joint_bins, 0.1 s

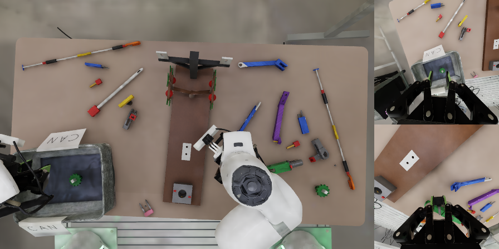R joints 17 -9 22 -140 0 132 -9, 368 -123 72, 3 -4 -100, 77 -64 5, 30. L joints -9 -43 4 -146 1 113 11, 367 371 241, 16 -5 -99, -27 -96 0, 42. Camera 455 -8 852, 2 2 -100, -1 -100 -2

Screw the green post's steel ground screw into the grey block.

130 130 129 130 129 128 126 0 128 128 128 128 128 128 128 122
